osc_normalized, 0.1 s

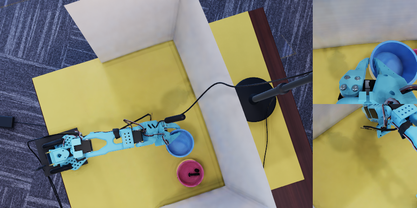R 308 -23 117, 71 -7 -70, -9 -100 2, 7. Camera 247 -32 1494, 2 6 -100, 95 -30 0

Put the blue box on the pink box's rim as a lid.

[0.013, -0.087, -0.002, 0.001, 0.008, -0.070, 1.00]
